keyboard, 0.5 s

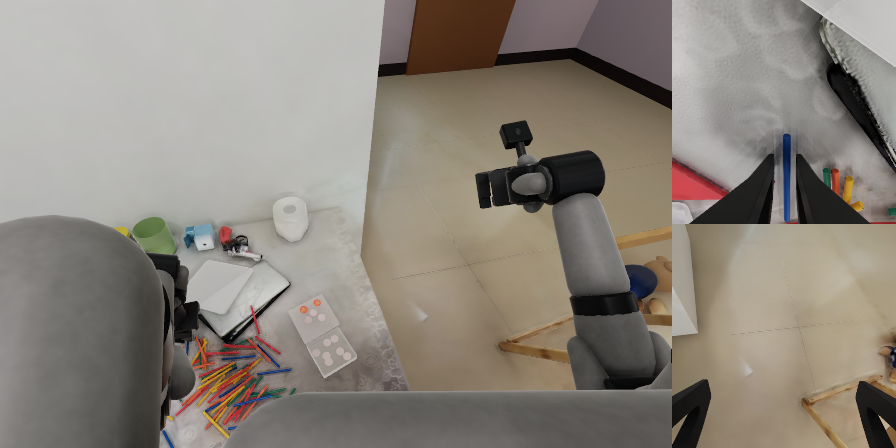R 346 426 526, 15 66 74, 97 -23 1, 89. L -340 736 349, 1 100 0, 97 -1 23, 13. Base. Camera 749, 1 71 70, 100 -1 0

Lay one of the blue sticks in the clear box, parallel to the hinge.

L> d1 r1 w3 x13
